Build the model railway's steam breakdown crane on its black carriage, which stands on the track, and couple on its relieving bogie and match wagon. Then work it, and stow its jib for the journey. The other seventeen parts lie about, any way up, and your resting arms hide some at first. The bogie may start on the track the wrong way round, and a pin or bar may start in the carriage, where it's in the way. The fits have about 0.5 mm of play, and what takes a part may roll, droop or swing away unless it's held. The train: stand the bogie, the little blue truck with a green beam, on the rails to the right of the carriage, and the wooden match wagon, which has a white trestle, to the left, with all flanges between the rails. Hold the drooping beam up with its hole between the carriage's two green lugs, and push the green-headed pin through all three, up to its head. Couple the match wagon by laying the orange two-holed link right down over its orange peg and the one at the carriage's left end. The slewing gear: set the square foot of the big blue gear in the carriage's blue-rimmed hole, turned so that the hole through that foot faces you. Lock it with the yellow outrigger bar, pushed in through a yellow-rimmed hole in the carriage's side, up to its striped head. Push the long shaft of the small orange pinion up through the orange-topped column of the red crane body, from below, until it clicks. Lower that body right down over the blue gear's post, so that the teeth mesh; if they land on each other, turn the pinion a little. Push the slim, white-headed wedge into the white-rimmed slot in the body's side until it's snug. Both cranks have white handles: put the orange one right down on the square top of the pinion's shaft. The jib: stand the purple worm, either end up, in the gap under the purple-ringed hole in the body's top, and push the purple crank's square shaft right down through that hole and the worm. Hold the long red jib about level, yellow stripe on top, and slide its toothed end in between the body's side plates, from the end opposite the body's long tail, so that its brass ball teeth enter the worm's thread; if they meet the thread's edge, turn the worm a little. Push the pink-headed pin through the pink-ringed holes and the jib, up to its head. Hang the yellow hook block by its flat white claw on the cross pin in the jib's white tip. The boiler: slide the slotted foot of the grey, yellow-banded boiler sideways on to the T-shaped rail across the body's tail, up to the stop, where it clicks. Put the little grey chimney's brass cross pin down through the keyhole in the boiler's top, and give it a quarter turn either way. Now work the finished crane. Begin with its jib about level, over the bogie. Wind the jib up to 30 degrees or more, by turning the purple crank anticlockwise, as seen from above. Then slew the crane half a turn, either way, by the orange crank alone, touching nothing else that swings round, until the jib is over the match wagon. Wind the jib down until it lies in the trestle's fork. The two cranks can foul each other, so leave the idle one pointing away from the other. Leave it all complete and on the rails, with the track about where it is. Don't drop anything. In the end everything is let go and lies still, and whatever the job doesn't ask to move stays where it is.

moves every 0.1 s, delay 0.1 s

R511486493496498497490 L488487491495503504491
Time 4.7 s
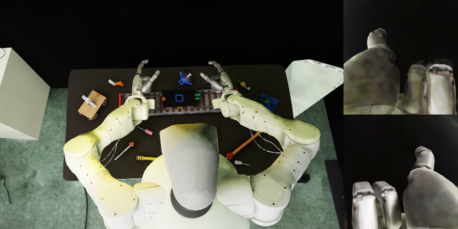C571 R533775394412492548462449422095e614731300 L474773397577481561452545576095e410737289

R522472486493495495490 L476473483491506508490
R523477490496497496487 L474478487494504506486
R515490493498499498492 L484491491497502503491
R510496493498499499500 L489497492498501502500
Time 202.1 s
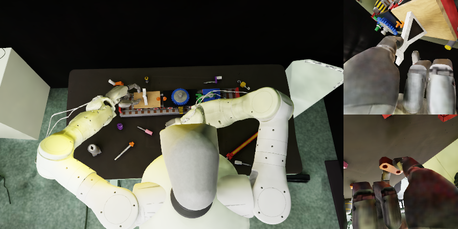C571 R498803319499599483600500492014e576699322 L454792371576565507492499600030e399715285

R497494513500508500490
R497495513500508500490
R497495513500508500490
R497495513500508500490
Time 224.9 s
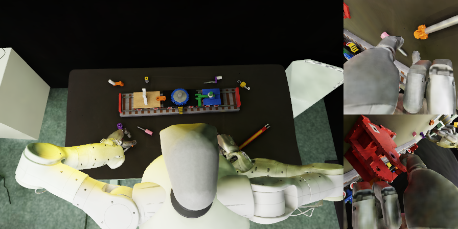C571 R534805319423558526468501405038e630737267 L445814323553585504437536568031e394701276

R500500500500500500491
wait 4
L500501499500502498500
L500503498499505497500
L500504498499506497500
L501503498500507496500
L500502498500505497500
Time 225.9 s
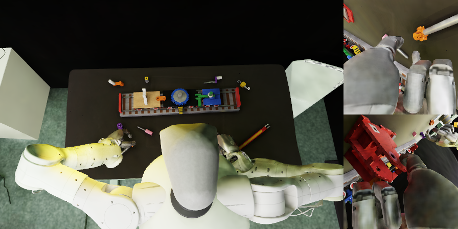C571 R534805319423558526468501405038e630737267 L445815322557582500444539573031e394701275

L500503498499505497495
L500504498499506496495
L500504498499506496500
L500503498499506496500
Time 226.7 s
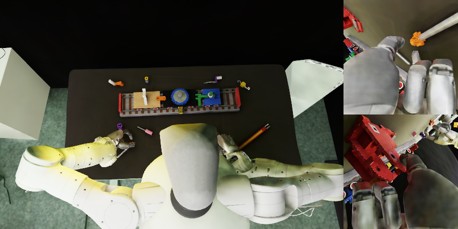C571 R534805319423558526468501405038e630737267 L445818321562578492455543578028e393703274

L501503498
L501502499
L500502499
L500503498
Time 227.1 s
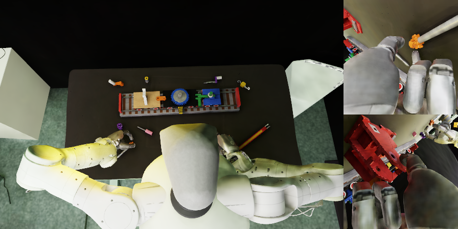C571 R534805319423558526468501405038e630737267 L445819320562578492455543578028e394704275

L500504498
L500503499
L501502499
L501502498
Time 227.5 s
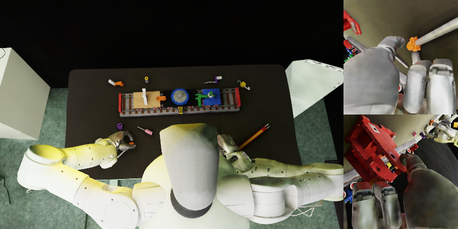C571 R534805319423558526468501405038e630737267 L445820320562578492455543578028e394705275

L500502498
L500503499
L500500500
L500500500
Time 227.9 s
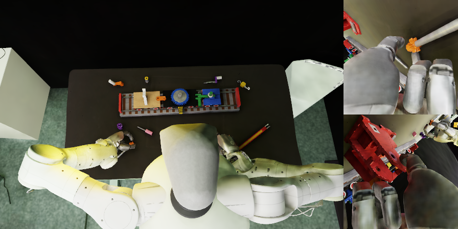C571 R534805319423558526468501405038e630737267 L445821320562578492456543579027e394705276

hold
hold
hold
L500500499500500500474
L500500499500500500474
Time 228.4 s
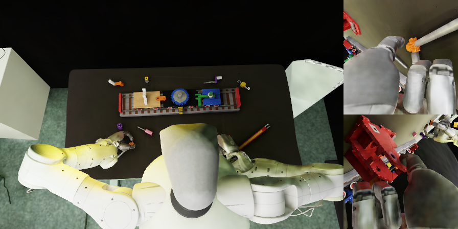C571 R534805319423558526468501405038e630737267 L445821320562578492455543579011e394705276

L500500500500500500492
L500500500500500500492
L500500500500500500492
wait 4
R500489500 L500486501
R500477500501499500490 L500473503
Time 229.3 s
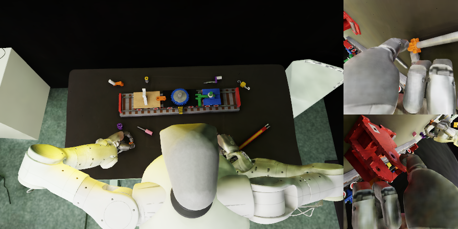C571 R534804319423558526468500405038e631736267 L445818320562578492456543578011e394704275

R500482501503498500490 L500476507
R500492501504497500490 L501485509
R500495501504497500490 L502488508
R500496501504497500490e501501491 L501488508
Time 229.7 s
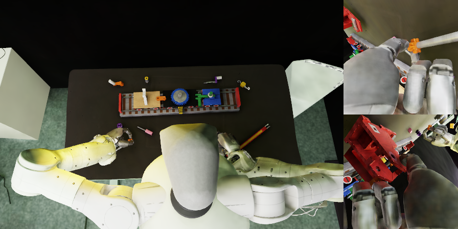C571 R534799319422557526472505404038e632733266 L446810323562578492456543579011e392699271

R500496501504497500490e501502490 L501488508
R499497499503497499490 L501489508
R499495500504497499490 L501489508
R499495500504497500490 L501488508
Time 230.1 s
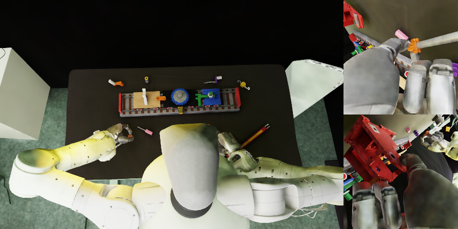C571 R534797319421557525476510403038e632733264 L446806326562578492455543579011e392696270

R500495501504497500490 L502489508
R499494501504497500490 L503489509
R499494502504497500490e500501493 L503489509
R499494502504497500490e500501493 L503489509
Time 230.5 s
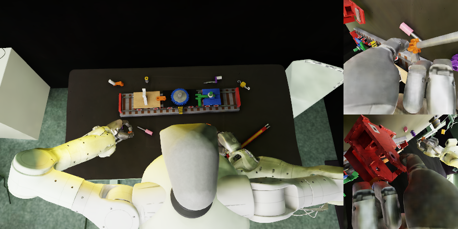C571 R534795320420555525480515403038e633732264 L447801330562578492455543579011e393694269

R499496499503497500490 L503490510500499500492
R499494501504497499490 L503490510
R499494502504497499490 L503489509
R499494501504497500490 L503489509
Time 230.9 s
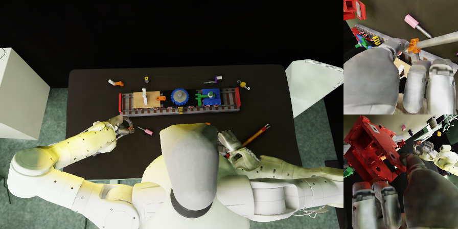C571 R533793320420554524485520403038e633732263 L448797334562578493455543578011e393693270

R499496500503498500490 L502494506
R499495501503498500490 L502495506499497499492
R499494502503497500490 L503492508499495499492
R499493502504497499490e500501495 L504490510499496499492
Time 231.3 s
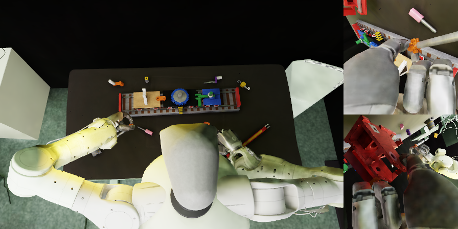C571 R533791320419553523488524404038e633732262 L449794337563578494452544576011e394691270

R498493502504497499490e500501494 L504490510499496499492
R497494500503497500490 L504491510499496500492
R498493501504497500490 L504491510499496500492
R499493501504497499490 L504491510499496499492
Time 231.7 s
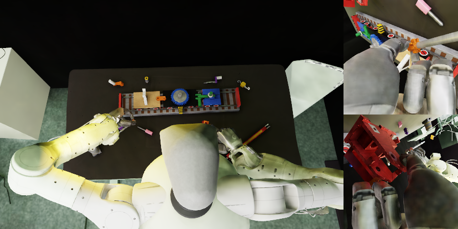C571 R532789321418553523493529405038e633731261 L451790341564577497449546573011e395690272

R499494502504497499490 L503492509499496499492e507491508
R498493502504497499490 L504492509499496499492e509489509
R498493502504497499490 L505491511499496499492
R498492502504496499490 L505492511498495499492
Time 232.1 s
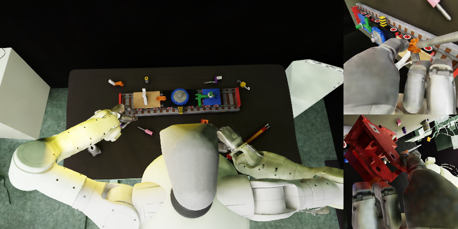C571 R532786322418553522497534406038e634730262 L452786345565576499445548569011e397687274

R498492502504496499490 L505492510498495498492
R498492502504497499490 L505492510499495498492
R497492502504497499490 L505492511499495499492e510490509
R497492502504497499490 L505492511499496499492e512487511
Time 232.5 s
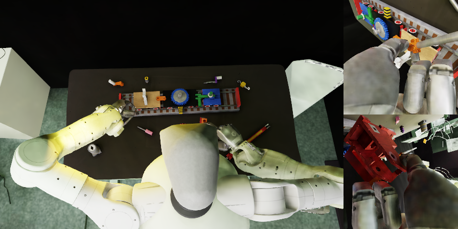C571 R531783322418553521502539408038e634730262 L454783350567574503441551563011e399686277

R498494501503497500490 L504493509499497499492
R496486504507493498490e500500498 L511486520497491496492
R493476507512490496490e501498500 L518478532495485493492
R494481505510492497490 L515483525496489494492e518490516
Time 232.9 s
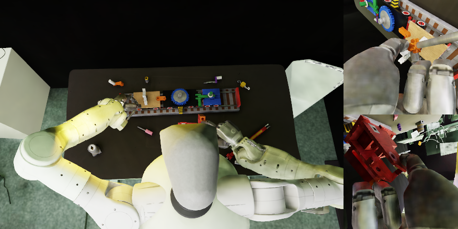C571 R529778324417553518512549414038e634729262 L458776359571570509437557553011e403682281

R496488504506495498490 L509492514498494496492e516488512
R497492503504496498490 L507494511499496497492
R497491503504496499490 L506494511498496497492
R497491503505497499490 L506494511498496497492
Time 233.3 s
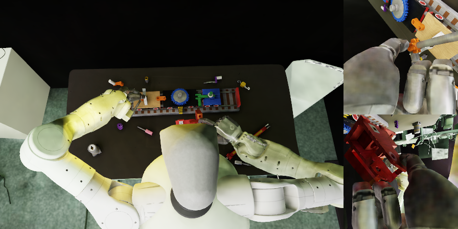C571 R527773325417554517519555418038e634728263 L461773364574566513437562546011e408679286

R497491503505497498490 L507494511498495497492e514491508
R498493502503497499490 L506495508498496498492e516489508
R498493502504497499490 L506494509499497498492
R497492503505496498490 L507495510498496497492
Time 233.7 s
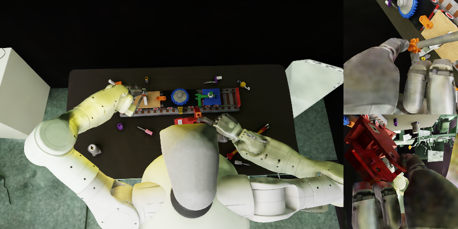C571 R526770326418554517523559423038e634728264 L464771369576563516437566541011e412678289

R496491503505496498490 L508495510498495496492
R497491504504496498490 L508495510498495496492e512495507
R497491503504496498490 L507495511498495496492e515493508
R497491503505496498490 L508494511498496496492
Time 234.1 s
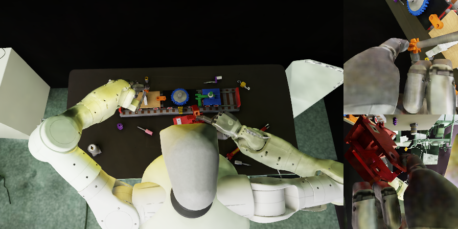C571 R525767328418556515529563428038e634728265 L467769373578559520438571534011e415677291

R496491503505496497490 L507495510498496496492
R496491504505496497490 L508496510497495496492
R496491504505495498490 L508496510497495495492e512497507
R497492504505496498490 L508496510498495495492e513496507
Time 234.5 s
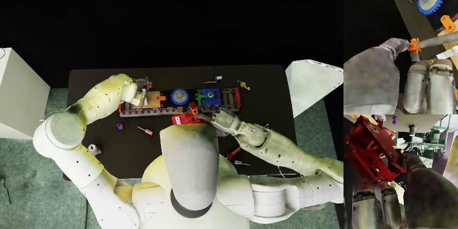C571 R523764329419558514536567435038e634728267 L470767378581554523441576527011e418677294

R497492504505496497490 L508495511498496496492
R497494503504497498490 L506496508498497497492
R497494503504497498490 L507497507498497496492
R497494504505496497490 L508497509497495494492
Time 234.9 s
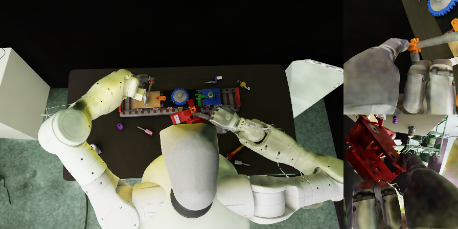C571 R522761330421559514541569441038e633729268 L472765382583550527445580522011e422677296

R497493505506495496490 L509497510496495494492e512499507
R496493504506495496490 L509497510497495494492e514497507
R497494503505496497490 L508496509498496496492
R497495504505496497490 L507497508497496495492
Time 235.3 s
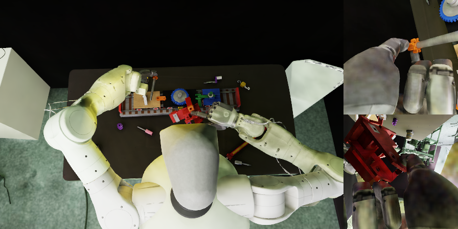C571 R521759332423562514549571450038e632730271 L476763386585544531450586515011e425678299

R497496505506495496490 L509497509497495493492
R497496505507495496490 L510498509496495492492
R497496505507495496490 L510498509496495493492e511502507
R497498505507494495490 L510498509496495492492e512502507
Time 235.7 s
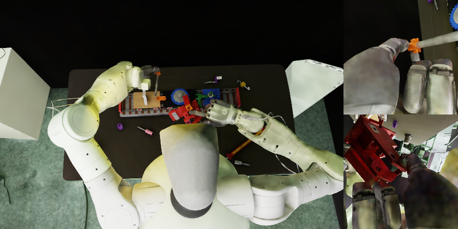C571 R520758334426565514556573460038e631731273 L479762390587536535460591507011e426681301

R498500506507494494490 L511498510496495492492
R498501506507494494490 L511499509495494491492
R498501504505496496490e499495509 L508499506497496494492
R499500501502499498490e501492506 L507500506496496493492
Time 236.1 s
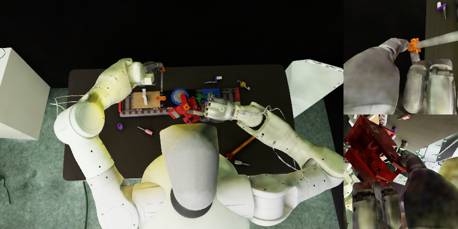C571 R519758336430570515564571472038e629732276 L483761394588528540470595500011e429683304

R501498501 L510500507495494490492
L510501507495495490492
L510501507494494489492e506509506
L513502506493493486492e505510506
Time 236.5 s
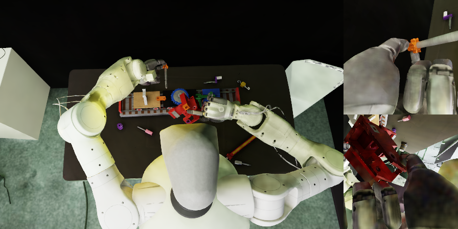C571 R519758336430570515565571472038e629731278 L487761397587516546486599491011e429688305

L509502503496496491492
L508503502495496490492
Re501494503 L511503503493494485492
Re501493504 L511506501492493484492
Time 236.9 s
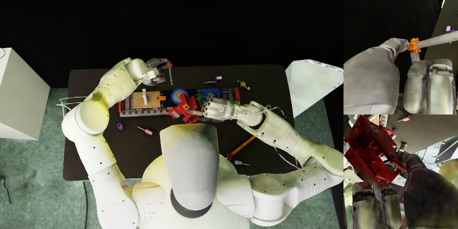C571 R519758336430570515565571472038e629730278 L492763399585504552506598483011e430693307

L511506499492493484492
L509507496494495488492
L508509494497497492492
L508509493497498494492
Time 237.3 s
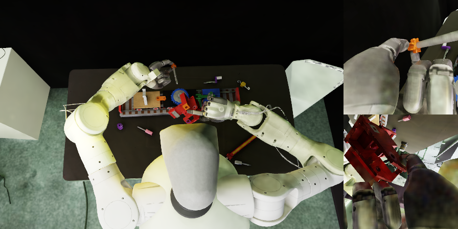C571 R519758336430570515565571472038e630729278 L496766397581493558525594477011e428699308

L507508493497498494492
L505505496498499496492
L503505495
Re501494503 L502505492
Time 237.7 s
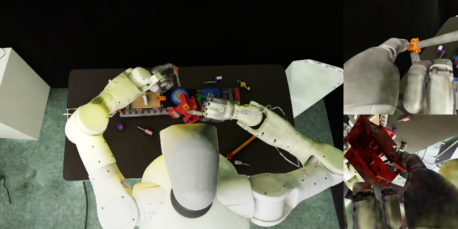C571 R519758336430570515565571472038e630729278 L498768395580490559531592474011e427701308

Re501493503 L501506492
L501505493
L501505494
L501504495
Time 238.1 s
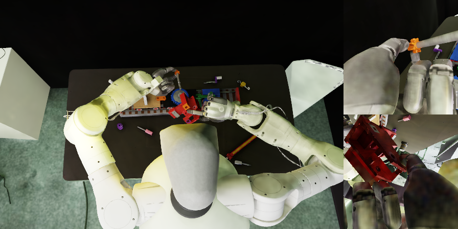C571 R519758336430570516565571472038e630727279 L499770392580490559531592474011e426701307

L501504495
L500503495
L500503496
L500503497
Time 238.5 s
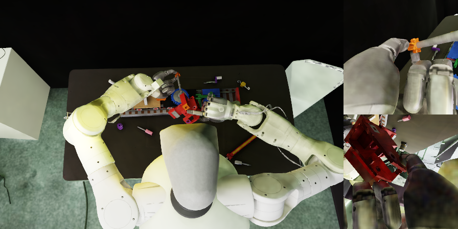C571 R519758336430570515565571472038e630727279 L500772390580490559531592474011e426701307

L501503497
L501503497
Re501494503 L500502497
Re501494503 L500502497
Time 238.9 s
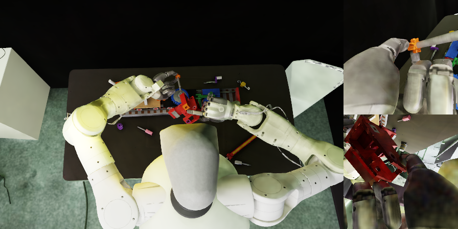C571 R519758336430570515565571472038e630727279 L500773389580490559531592474011e425702307

L500502497
L500502497
L500502498
L501502498
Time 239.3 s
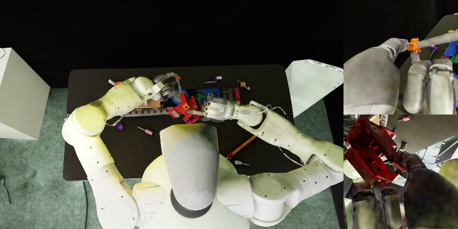C571 R519758336430570515565571472038e630726280 L500774387580490559531592474011e425702307

L501502497
L500502497
L500502497
L500502498
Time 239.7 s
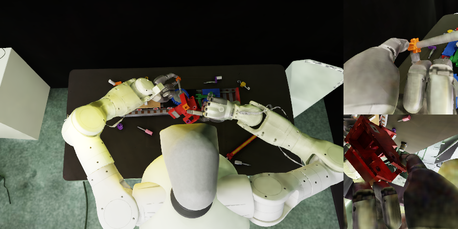C571 R519758336430570515565571472038e630726280 L500775386580490559531592474011e425702307

hold
hold
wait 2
L500499499498499500492
L501498498495498499492
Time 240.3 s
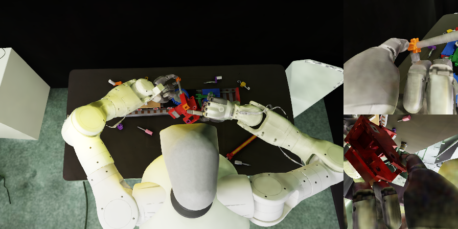C571 R519758336430570515565571472038e630726280 L500775386579491560531591473011e424702307

L501498498494498499492
L501499497493498499492
L500498496493498499492
L500498497494498500492
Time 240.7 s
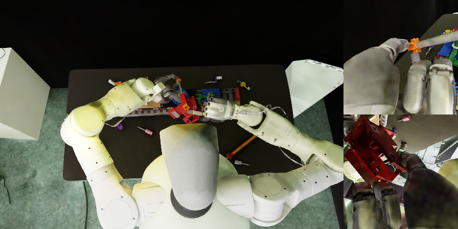C571 R519758336430570515565571472038e630726280 L501774385577495563533588466011e424701306

L501499499497499500492
L501499499
hold
hold
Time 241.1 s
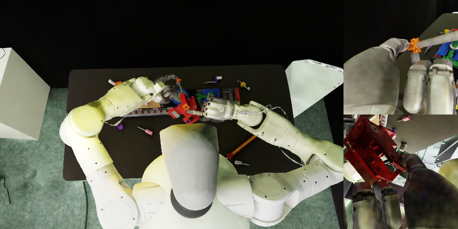C571 R519758336430570515565571472038e630726280 L501774384577497564534587464011e424700306

hold
L500499499499501500492
L500498497498502501492
L500499498
L500499498
L500499497
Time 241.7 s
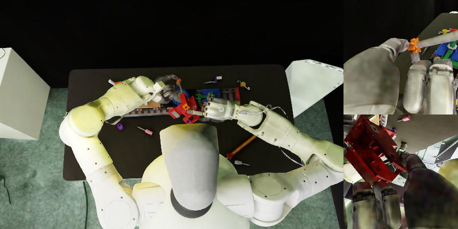C571 R519758336430570515565571472038e630726280 L501773383578498563533587462011e423699306

L500499497
L500499497
L500499497
L500498497
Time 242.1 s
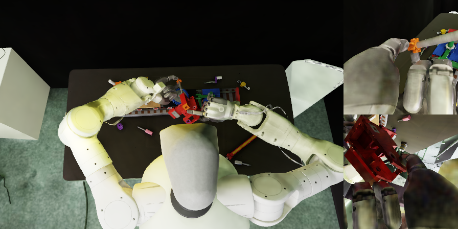C571 R519758336430570515565571472038e630726280 L501773382578498563533587462011e423698305

L500498497
L500498497
L500498497
L499498497
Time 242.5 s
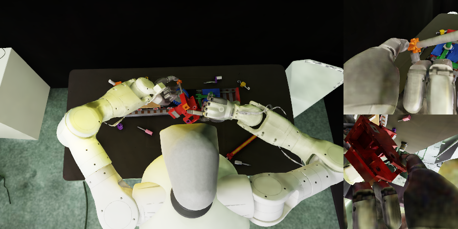C571 R519758336430570515565571472038e630726280 L501772381578498563532587462011e422698304

L499499497e494502497
L500499497e495503498
hold
L500499498
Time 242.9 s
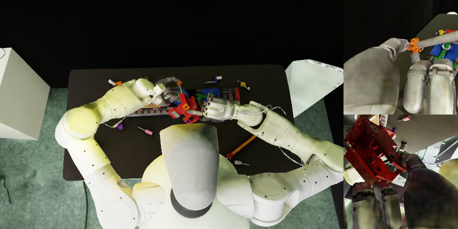C571 R519758336430570515565571472038e630726280 L502771380578498563533587462011e421698304

L500498498
L500498497
L500498497
L500498497
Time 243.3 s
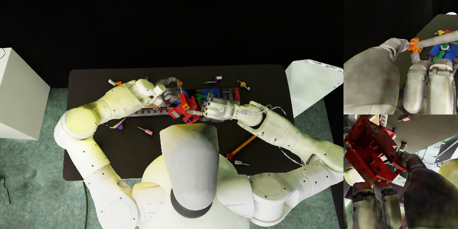C571 R519758336430570515565571472038e630726280 L502770378578498563532587462011e420698303

hold
L500499499
L500499498
L500498497
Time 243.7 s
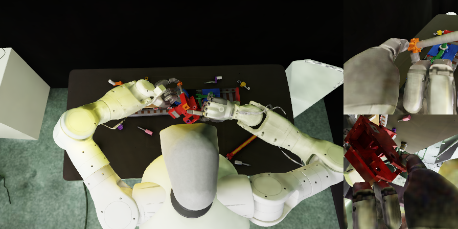C571 R519758336430570515565571472038e630726280 L502770378578498563532587462011e419697303

L500498497
L500498497
L499499498
L499499498
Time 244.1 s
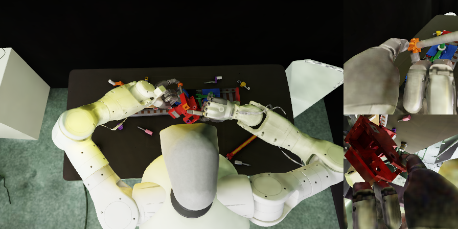C571 R519758336430570515565571472038e630726280 L502769376578498563532587462011e419696302

L500498498
L500498497
L500498497
L500498497
